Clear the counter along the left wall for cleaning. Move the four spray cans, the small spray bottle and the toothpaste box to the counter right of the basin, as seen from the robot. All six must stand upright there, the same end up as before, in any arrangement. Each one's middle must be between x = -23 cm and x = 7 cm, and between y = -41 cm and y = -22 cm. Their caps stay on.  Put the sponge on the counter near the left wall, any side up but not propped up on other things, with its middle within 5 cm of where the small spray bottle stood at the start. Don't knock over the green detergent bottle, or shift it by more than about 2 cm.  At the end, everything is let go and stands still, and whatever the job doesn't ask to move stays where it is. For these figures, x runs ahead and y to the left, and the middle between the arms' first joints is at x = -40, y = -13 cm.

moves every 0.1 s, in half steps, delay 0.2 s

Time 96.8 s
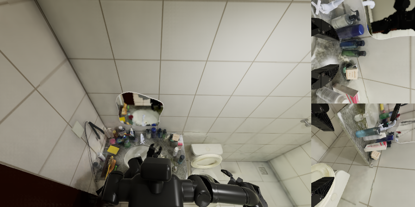C547 R638794320445544571579500562106e637705267 L509778374532544584593501464059e422762274

L434502503502472500500
L450504498502478500500
L450506496502478500500
L436506497504472500500
L442508495502476500500
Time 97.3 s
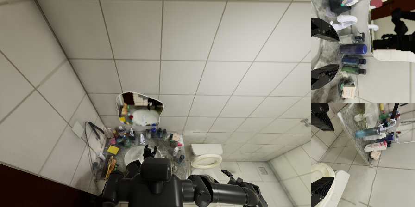C547 R638794320445544571579500562106e637705267 L495778374514543589599501485059e423761264

L442510493502478500500
L432508495504474500500
L436512493502476500500e512492459
L436512493502476500500e516492459
L430512491502474500500
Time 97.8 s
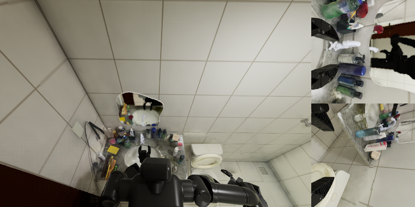C547 R638794320445544571579500562106e637705267 L479779373493539592600500508059e424759255

L432512491502476502500
L432512491502476502500
L428512491502474502500
L432512491502474502500
L432512491502474502500
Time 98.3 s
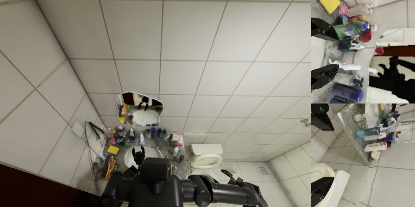C547 R638794320445544571579500562106e637705267 L459782371470536588595500532059e427757247

L427514489502474502500
L431512489502476502500
L433512489502474502500
L429512487504472504500
L437512489502476504500e498502506
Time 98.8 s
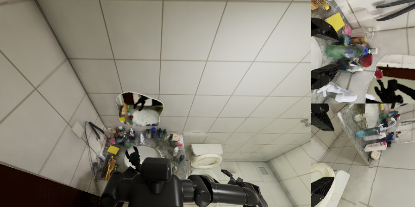C547 R638794320445544571579500562106e637705267 L442784369449534579584500554059e430757245

L437514487502476502500e496504510
L432510491504474504500
L442510491502476504500
L442508491502474504500
L433510487504470504500
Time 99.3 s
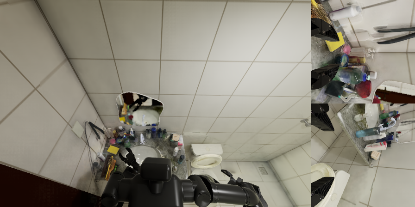C547 R638794320445544571579500562106e637705267 L426787365432530566570501572059e433758246

L446508490504478502500
L445510488502476504500
L435510485502470506500
L448508490502478504500
L446508490502478504500
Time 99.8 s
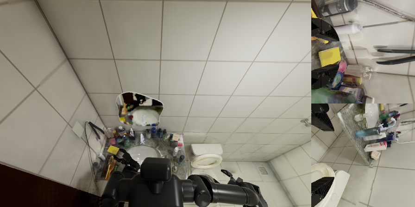C547 R638794320445544571579500562106e637705267 L412790361418527551553501585059e437761248

L437510487502474504500
L441508489502476504500
L454508492502482504500
L462508496502488502500
L468506497500490502500e489504517
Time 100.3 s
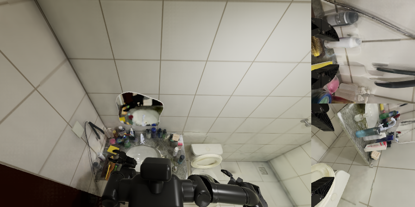C547 R638794320445544571579500562106e637705267 L397793358408523532533500594059e440763254

L474504497500492502500
L478502501502494502500
L482502499
L486500499500496502500
L488500499
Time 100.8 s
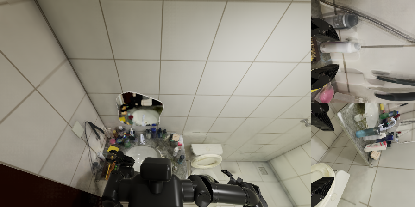C547 R638794320445544571579500562106e637705267 L391794357406522526527500596059e439764257

L486500501500496500500
L486502501
L488500501500496502500
L492500500
L496498502
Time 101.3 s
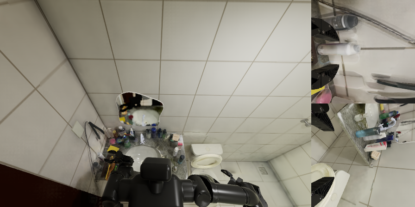C547 R638794320445544571579500562106e637705267 L388795356405521523524501597059e439764259

hold
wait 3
L480506501502490500500
L460512502502482500500
L450514504502480498500
L452514504502480498500
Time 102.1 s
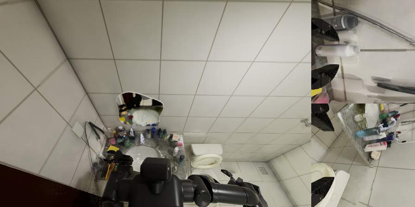C547 R638794320445544571579500562106e637705267 L385796356404520518519500598059e439765261

L472508503500488500500
L476506503500494500500
L474506501
L472504501500496500500
L476504501
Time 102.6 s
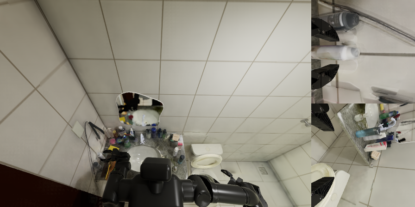C547 R638794320445544571579500562106e637705267 L375798357403521507507499600059e440766269

L480502503
L484502501
L488502503
L488502503500498500500
L488500501
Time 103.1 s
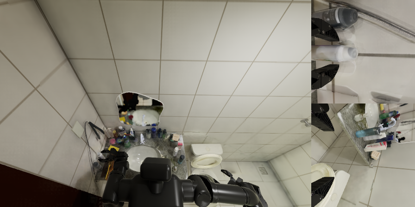C547 R638794320445544571579500562106e637705267 L371799357402521505506500600059e438766271

L488500501
L490502500
L494500502
hold
hold
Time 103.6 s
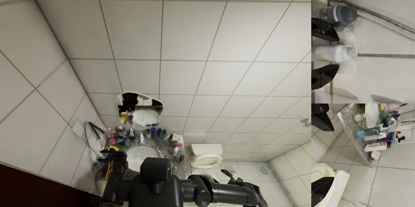C547 R638794320445544571579500562106e637705267 L369800357402521504504499600059e437766272

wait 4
L500500500500498500460
L500500500500498500460
L500500500500500500460
L502502498500500500460
L502500498500500500460
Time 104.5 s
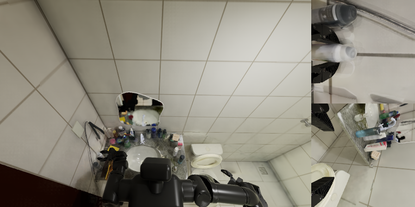C547 R638794320445544571579500562106e637705267 L368799357402521504504499600044e437766272

L502500498500500500460
L504482502500508500490
L506464506500516500490
L528430511500518502490
L551410514500518502490
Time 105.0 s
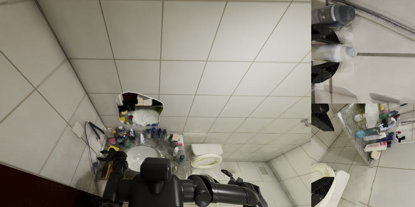C547 R638794320445544571579500562106e637705267 L369797358403522508508500600044e437766270

L537440512504512500490
L510482504e506500492
hold
hold
hold
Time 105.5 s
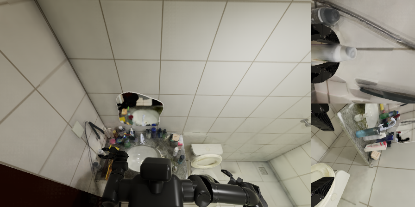C547 R638794320445544571579500562106e637705267 L376785360404521517517499598044e434764263

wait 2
L529470517498516500490
L557444532498530500490
L569446531502532500490
L567464523500530500490
L559474517498526500490e503492472
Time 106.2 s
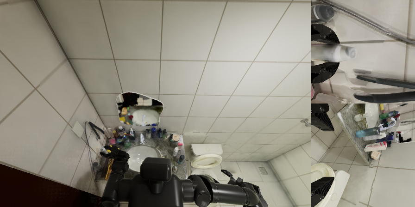C547 R638794320445544571579500562106e637705267 L384777364408521532533499594044e432763259

L561478515500526500490e505494472
L569484513500526500490
L563488511500524500490
L565492511500526500490
L571494511500528500490
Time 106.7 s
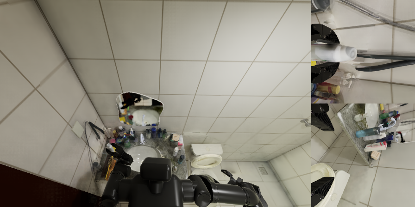C547 R638794320445544571579500562106e637705267 L399772368417521551552500585044e431761253

L568498509498526500490
L568500507500524500490
L572504507500526500490
L570506505498526500490
L568508505500524500490
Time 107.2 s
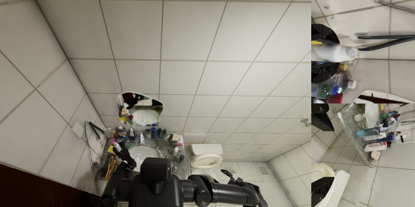C547 R638794320445544571579500562106e637705267 L416770371431520569571500571044e427758249

L572510505500526498490
L570514503498526498490
L570512503500524500490
L572512503500524500490e502498494
L570516503500524500490e502498494
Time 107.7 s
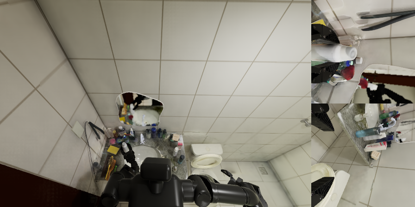C547 R638794320445544571579500562106e637705267 L434773373448521583585501553044e423755246

L568518501500522500490
L570520503498524500490
L568516505500524500490
L566514507500524500490
L570518507500526500490
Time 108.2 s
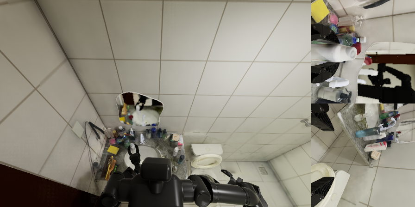C547 R638794320445544571579500562106e637705267 L454777374470521593595501531044e422755247

L568516507500524500490
L566516509500524500490e506508510
L571514511500526500490e508508510
L564516509500522500490
L567514511500524498490
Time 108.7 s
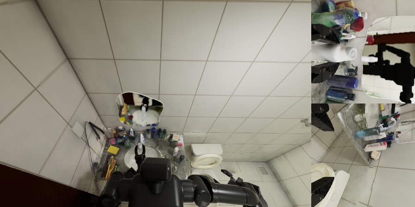C547 R638794320445544571579500562106e637705267 L470780376490521597600501510044e421756250

L571514513500526498490
L565512511502524500490
L567512511502524500490
L569510513500526500490
L565506513500524500490
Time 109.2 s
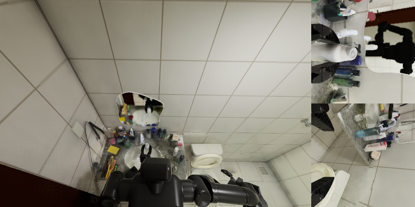C547 R638794320445544571579500562106e637705267 L488785378512521597599500487044e421758255

L565506513502524500490
L569508513500528500490e513512529
L565506513500524500490e517512527
L561502515502522500490
L571504513502526500490
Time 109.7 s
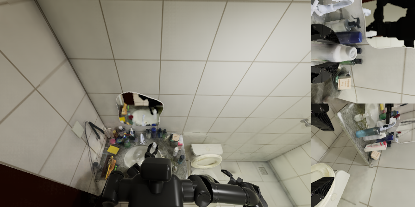C547 R638794320445544571579500562106e637705267 L506787381535521591593500464044e423761263

L565504513500524500490
L565506513500524500490
L569506515500526500490
L567506515500524498490
L561512517502520498490e532508539
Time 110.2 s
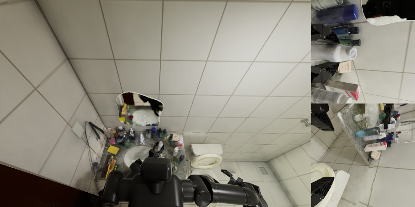C547 R638794320445544571579500562106e637705267 L523789383555521581582501443044e426763273

L553518516502518500490
L543518512500514500490
L535512513500510500490
L526508509500508500490
L516510507
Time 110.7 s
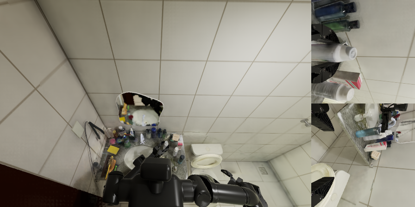C547 R638794320445544571579500562106e637705267 L536793387568521570572500430044e432765283

L508512508
L508514504
L506510504e499498518
L506508504e495496518
L504508506
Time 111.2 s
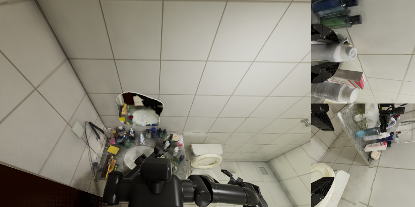C547 R638794320445544571579500562106e637705267 L540797388570521569570500429044e435765286

L504508504
L506508504
L506504502
L504500502
L504496502e494498510
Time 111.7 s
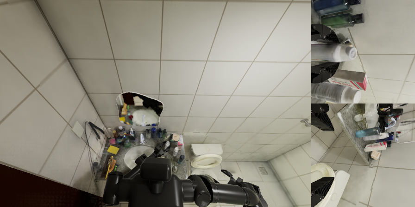C547 R638794320445544571579500562106e637705267 L540800389570521568570500429044e435765288

L504496500e494498510
hold
hold
hold
L500498502500498500520
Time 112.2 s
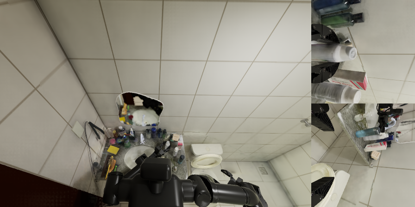C547 R638794320445544571579500562106e637705267 L540800389570521568570500428044e435764289

L500500500500500500520
L502500498500500498517
L500500500500500500507
L498504500
hold
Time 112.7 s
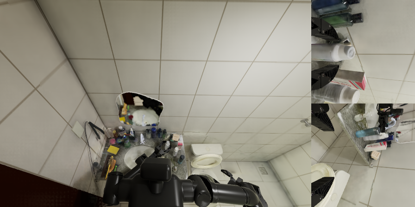C547 R638794320445544571579500562106e637705267 L540799389570521569570500429061e434764289

hold
hold
L479494479
L458488460
L450490450
L442492460498490500500
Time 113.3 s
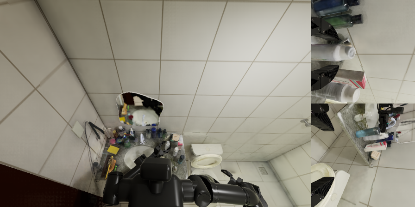C547 R638794320445544571579500562106e637705267 L538798386570520569570501428062e432764287

L435496473498480500500
L443500476498480502500
L439502483498476502500
L431502489496470500500
L452504490496478500500e500498454
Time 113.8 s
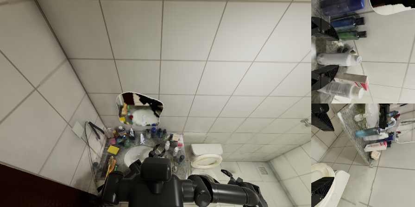C547 R638794320445544571579500562106e637705267 L522796379560522577579501439062e421761276

L452502490496478502500e506498454
L434502493496470502500
L452504492496478500500
L454504492496478500500
L436500493496470500500
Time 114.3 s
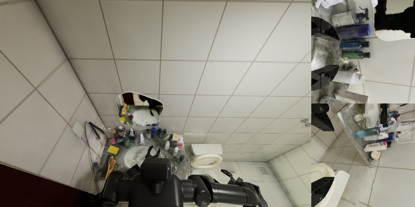C547 R638794320445544571579500562106e637705267 L507797377539524589591501459062e420760265

L452502490498478500500
L451502488496480500500
L435500489496472500500
L447500488496476500500e516496461
L447502486496478500500e518494461
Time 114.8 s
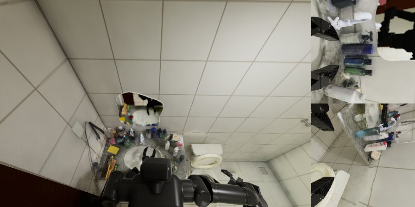C547 R638794320445544571579500562106e637705267 L491797375516527595599500484062e422759256

L433500485496472500500
L439502485496476500500
L443498482496478500500
L433498481496474500500
L439500481496476498500
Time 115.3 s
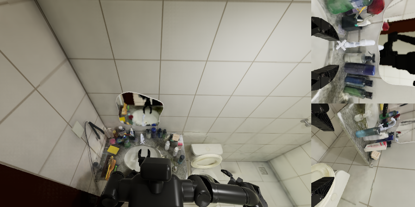C547 R638794320445544571579500562106e637705267 L476796372495530595600500505062e424757248

L439500481498476498500
L431498479498474500500
L435500479496476500500
L435500479496476498500
L433500477496472498500
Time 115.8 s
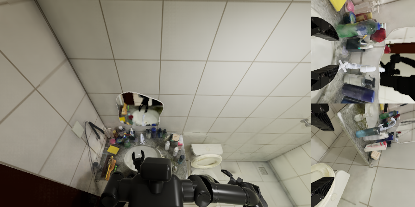C547 R638794320445544571579500562106e637705267 L459796367474533591596500527062e426755242

L437500477498474498500
L437500477498476498500
L431502473496474500500
L439500477498476500500
L439502475498474498500
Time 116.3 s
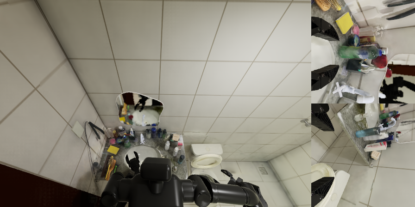C547 R638794320445544571579500562106e637705267 L442796361454536581587500549062e429753238

L433502471496470498500e498498498
L443500476498476498500e488498505
L445496480500478498500
L437498473498472498500
L447500476498476498500
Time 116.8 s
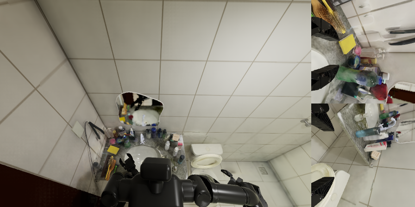C547 R638794320445544571579500562106e637705267 L427796355438538568574500568062e430752236

L447500474498476498500
L439500467498470498500e508504502
L451500474498476498500e502504504
L451500478498478498500
L441500471498472496500
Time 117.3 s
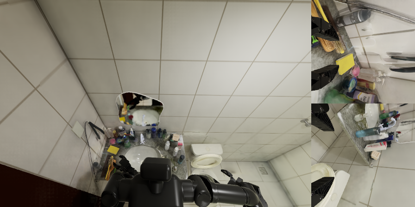C547 R638794320445544571579500562106e637705267 L413797347424541551556500583062e433753236

L451498478500476498500
L449498478500476498500
L445504472498474496500
L447500476498476498500
L457504482500482498500
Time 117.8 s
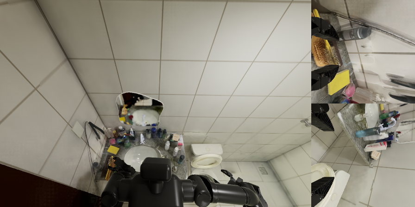C547 R638794320445544571579500562106e637705267 L401797341417544534538500593062e435754237

L463506488500488498500
L469508487500490500500
L476504491500492500500
L480506493498494500500
L482502493498494500500
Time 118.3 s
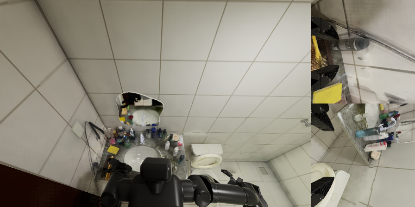C547 R638794320445544571579500562106e637705267 L391798337414546523525500597062e437756239

L486504493
L488502495500496500500
L490504494
L490504496500496500500
L490504496500496498500
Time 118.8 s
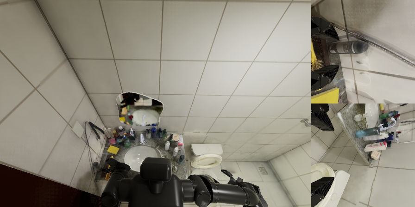C547 R638794320445544571579500562106e637705267 L388799336413546519521500598062e436756240

L492502496e490500504
L496500498e490500502
hold
hold
hold
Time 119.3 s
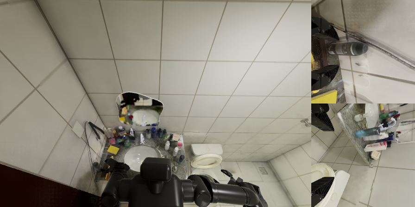C547 R638794320445544571579500562106e637705267 L386799336413547518520500598062e436756241

hold
L482512499500490500500
L466524497500480500500
L458526500500476500500
L460526500500478500500
L474514501500486500500
L478512501500492500500
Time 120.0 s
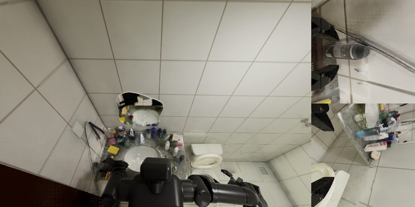C547 R638794320445544571579500562106e637705267 L380804335412547506507500600062e437760246

L476514499
L476514497500496500500
L478510499
L482506501
L486506499500498500500
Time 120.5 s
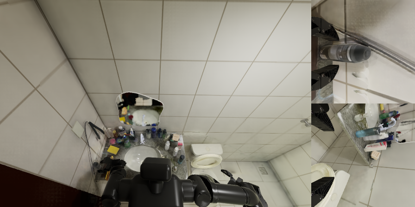C547 R638794320445544571579500562106e637705267 L374808335412547501501500600062e437761251

L488504499
L488504501e484500507
L488504501500498500500e484500507
L490504500
L492504500
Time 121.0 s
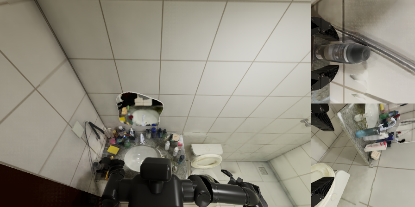C547 R638794320445544571579500562106e637705267 L371809335412547500500500600062e436762252

L494502500
hold
hold
hold
hold
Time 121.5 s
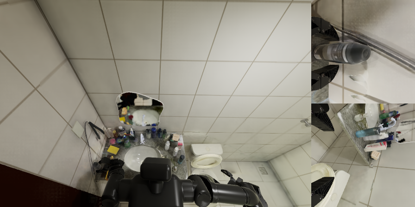C547 R638794320445544571579500562106e637705267 L370810335412547499499501600062e435762253

L500498500500498502460
L500498500500498500460
L502502500500500500460
L502502498500500500460
L502502498500500500460
L502502498500500500460
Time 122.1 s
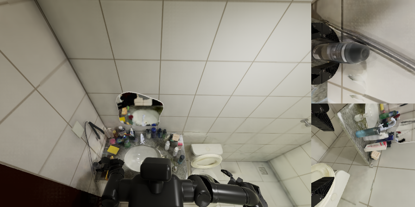C547 R638794320445544571579500562106e637705267 L369809335411546499499500600047e434762253

L505480516500504500490
L509460532500508500490
L530430547502518502490
L550416552502526502490
L535448533502518500490
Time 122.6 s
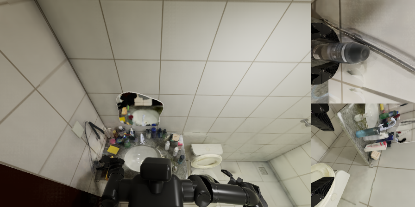C547 R638794320445544571579500562106e637705267 L372804339412547502503501600047e433761253

L508482510e510502496
L498496500e514504499
L496494500
L496494502
L496494502
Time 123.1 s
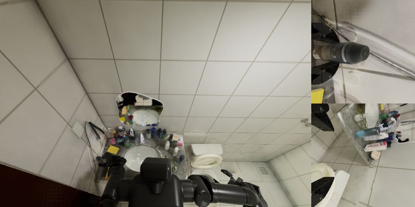C547 R638794320445544571579500562106e637705267 L378797344413547511513501599047e432761251

L498496502
L498496502
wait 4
L524466509500514500490
L551432518500530500490
L571428521502536500490
L579438521500538500490e502482460
